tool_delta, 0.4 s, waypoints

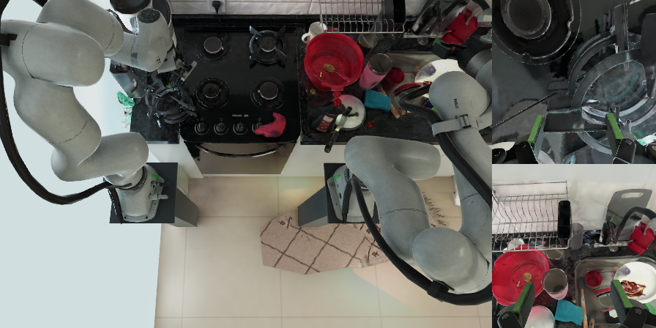R 622 788 600, 0 55 84, 100 1 0, 90. L -282 1115 665, 1 100 -3, -48 -2 -88, 74. Camera 1227, 1 96 27, 100 -1 0

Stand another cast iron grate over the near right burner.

L597429460503498449459
